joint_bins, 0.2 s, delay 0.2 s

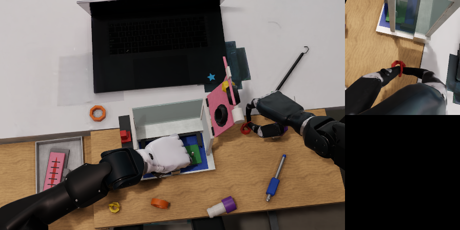R joints -73 -51 104 20 21 -14 -11, 503 -186 89, -11 58 -81, 95 31 10, 0, tips 10 98 159, 10 127 172, -5 100 117, -19 108 113, -38 117 111. L joints -51 26 -56 -1 35 -6 -41, 406 -7 39, -7 -3 -100, 32 -95 0, 22, tips 10 104 158, 11 152 161, 26 112 111, 34 109 111, 57 108 108. Camera 117 6 1117, 37 -1 -93, -3 -100 0

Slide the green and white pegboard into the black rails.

128 128 128 128 128 128 128 0 128 128 128 128 128 128 128 128 128 128 128 128 128 128 128 124 129 123 134 124 127 134 0 128 128 128 128 128 128 128 128 128 128 128 128 128 128 128
